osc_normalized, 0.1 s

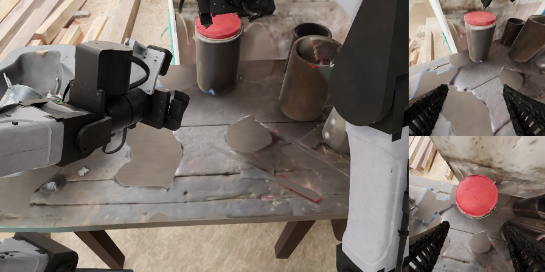R 474 -37 226, 51 14 -85, 26 -97 0, 93. L 329 87 150, 78 -34 -52, -40 -92 0, 94. Camera -85 -8 548, 62 3 -79, 3 -100 -1

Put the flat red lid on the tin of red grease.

[0.000, 0.001, -0.003, 0.000, 0.000, 0.000, -1.00, 0.000, 0.000, 0.000, 0.000, 0.000, 0.000, -1.00]
